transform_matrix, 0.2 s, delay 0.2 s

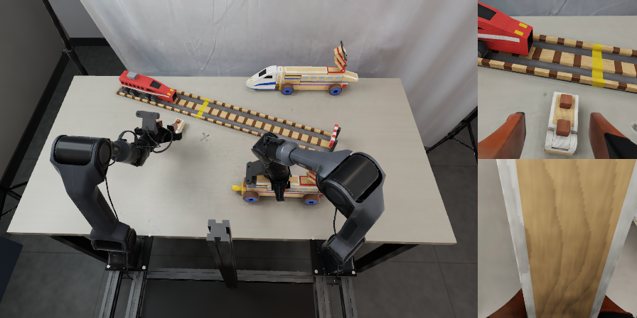R 202 -163 74, 0 -30 -95, 100 -2 0, 31. L 420 237 79, 85 -21 -49, -19 -98 9, 51. Camera -192 -49 903, 50 3 -86, 3 -100 -2
right matrix: 0.020 1.000 -0.004 0.202 0.953 -0.020 -0.302 -0.163 -0.302 0.003 -0.953 0.074; gripper: 0.031
left matrix: 0.492 -0.191 0.849 0.420 -0.020 -0.978 -0.208 0.237 0.870 0.085 -0.485 0.079; gripper: 0.051

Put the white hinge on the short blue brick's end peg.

right matrix: -0.005 1.000 0.005 0.204 0.947 0.006 -0.320 -0.168 -0.320 0.003 -0.947 0.072; gripper: 0.018
left matrix: 0.482 -0.273 0.833 0.428 -0.121 -0.962 -0.245 0.226 0.868 0.017 -0.496 0.054; gripper: 0.052
